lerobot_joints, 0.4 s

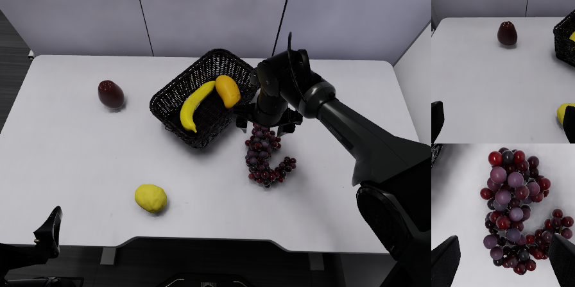R joints 31 112 -91 -2 71 33, 364 -118 130, 10 -2 -99, -9 -100 1, 72. L joints 3 -1 -29 -1 62 8, 122 297 235, 87 5 -49, 2 -100 -6, 100. Camera 24 -22 693, 47 2 -88, 4 -100 0
{"right_j1.pos": 30.9, "right_j2.pos": 112.5, "right_j3.pos": -91.3, "right_j4.pos": -2.5, "right_j5.pos": 71.4, "right_j6.pos": 33.1, "right_grip.pos": 72, "left_j1.pos": 3.3, "left_j2.pos": -0.7, "left_j3.pos": -29.5, "left_j4.pos": -0.9, "left_j5.pos": 62.5, "left_j6.pos": 7.8, "left_grip.pos": 100}

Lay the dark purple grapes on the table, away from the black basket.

{"right_j1.pos": 30.3, "right_j2.pos": 112.9, "right_j3.pos": -88.2, "right_j4.pos": -0.1, "right_j5.pos": 70.7, "right_j6.pos": 35.0, "right_grip.pos": 73, "left_j1.pos": 3.3, "left_j2.pos": -0.7, "left_j3.pos": -29.5, "left_j4.pos": -0.9, "left_j5.pos": 62.5, "left_j6.pos": 7.8, "left_grip.pos": 100}
